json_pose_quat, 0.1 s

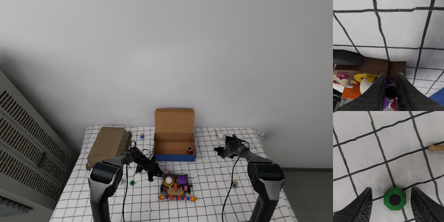R 422 -314 25, 31 -7 -95, -23 -97 -1, 42. L 282 87 42, -13 -60 -79, 99 -3 -14, 13. Camera -67 48 936, 69 1 -73, 1 -100 0
{"right": {"position": [0.422, -0.314, 0.025], "rotation": [0.014, 0.980, -0.117, 0.160], "gripper": 0.042}, "left": {"position": [0.282, 0.087, 0.042], "rotation": [0.174, 0.664, 0.673, -0.277], "gripper": 0.013}}

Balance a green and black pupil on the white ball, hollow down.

{"right": {"position": [0.420, -0.317, 0.010], "rotation": [0.017, 0.981, -0.119, 0.155], "gripper": 0.043}, "left": {"gripper": 0.007}}
